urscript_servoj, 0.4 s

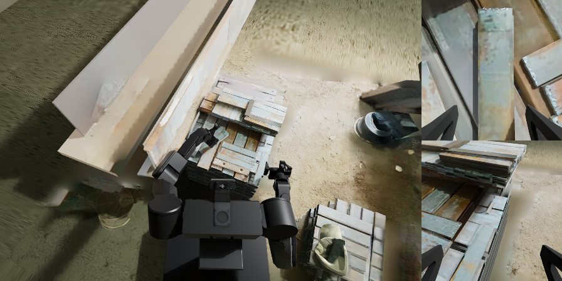R joints 16 15 -13 -113 -20 5 31, 378 -324 109, 94 -1 -35, -1 -100 -1, 99. L joints 44 -11 -45 61 37 -16 -62, 564 40 45, 32 -34 -88, -73 -68 0, 70. Camera -163 41 1288, 50 1 -86, 2 -100 1
servoj([0.2737, 0.2705, -0.2348, -1.9693, -0.3472, 0.0853, 0.5394]) # right
rq_move(2) # right
servoj([0.7718, -0.1986, -0.7907, 1.0658, 0.6377, -0.2859, -1.0902]) # left
rq_move(75) # left

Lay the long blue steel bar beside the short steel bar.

servoj([0.7624, -0.1783, -0.7966, 1.0457, 0.6199, -0.2723, -1.0682]) # left
rq_move(74) # left
